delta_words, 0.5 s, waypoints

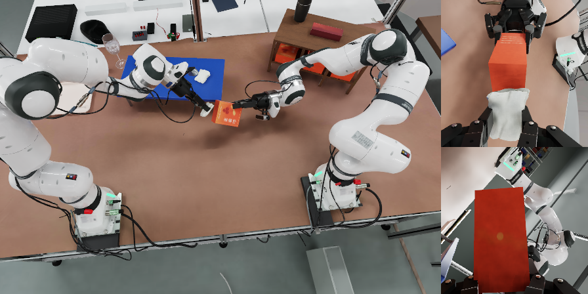R 34 961 672, -93 -21 -31, 36 -71 -61, 50. L -87 924 635, 67 68 -29, 41 -67 -62, 37. Camera 1136, -2 90 43, 100 2 0

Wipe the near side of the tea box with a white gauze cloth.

R tipaway 0 close 37 L right 2 up 1 away 3 tipaway 0 close 37
